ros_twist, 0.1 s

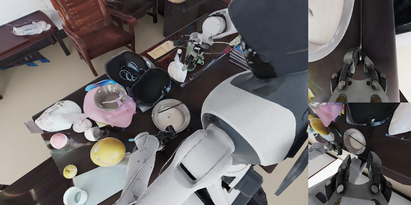R 365 -117 302, 11 44 -89, 15 -89 -42, 50. L 192 184 16, -3 -50 -87, -97 23 -10, 5. Camera 15 410 982, 38 -33 -87, -65 -76 0

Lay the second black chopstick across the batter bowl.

right_twist: {linear: {x: 0.000, y: 0.000, z: 0.000}, angular: {x: 0.00, y: 0.00, z: 0.00}}
right_gripper: {position: 0.050}
left_twist: {linear: {x: -0.043, y: 0.021, z: 0.096}, angular: {x: 0.00, y: 0.00, z: 0.00}}
left_gripper: {position: 0.000}
